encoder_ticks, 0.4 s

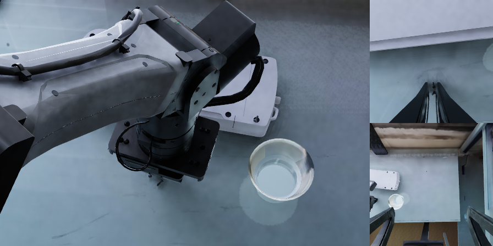R joints -13 78 99 -83 -6 -11, 283 -275 308, 48 0 -88, 0 -100 0, 98. L joints -39 111 71 -52 -1 -25, 263 24 16, -1 3 -100, -23 -97 -3, 13. Camera 1 -1 719, 41 0 -91, 7 -100 3
1900,2935,3170,1107,1975,1921,98,1607,3306,2859,1454,2036,1762,13

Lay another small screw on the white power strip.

1900,2935,3170,1107,1975,1921,98,1608,3278,2860,1431,2049,1764,12
